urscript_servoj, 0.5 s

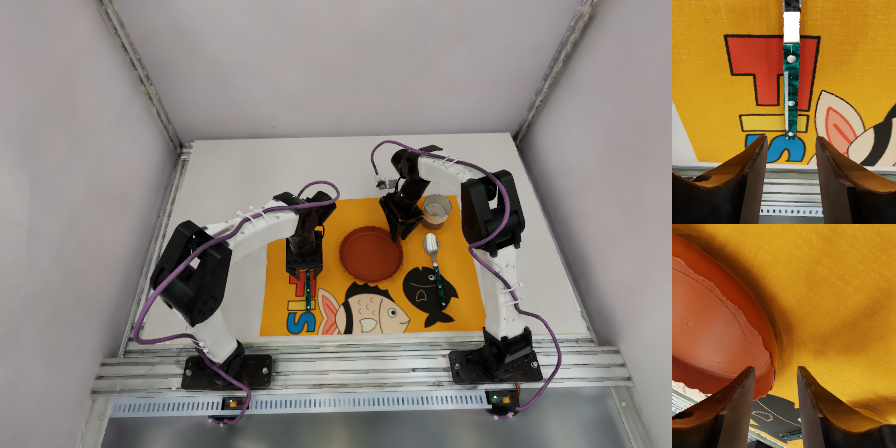R joints 20 130 102 -64 -19 -6, 349 -121 35, -15 30 -94, 41 -85 -33, 31. L joints -37 96 65 -55 -4 -39, 217 128 74, 10 1 -100, 3 -100 -1, 35. Camera -190 50 916, 55 0 -83, -2 -100 -1
servoj([0.3570, 2.2706, 1.7808, -1.1179, -0.3244, -0.1063]) # right
rq_move(168) # right
servoj([-0.6541, 1.6759, 1.1422, -0.9648, -0.0747, -0.6735]) # left
rq_move(157) # left

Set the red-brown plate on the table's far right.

servoj([0.3727, 2.2691, 1.7271, -1.0644, -0.3248, -0.0970]) # right
rq_move(170) # right
rq_move(154) # left
